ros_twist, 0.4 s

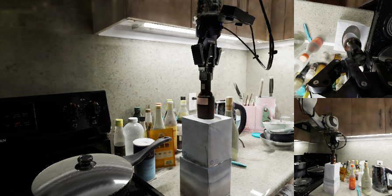R 506 11 385, 3 1 -100, -15 99 0, 33. Camera 140 489 396, 81 -57 -13, -58 -82 -3

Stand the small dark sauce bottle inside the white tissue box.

twist: {linear: {x: -0.001, y: 0.000, z: -0.148}, angular: {x: 0.00, y: 0.00, z: 0.00}}
gripper: {position: 0.000}
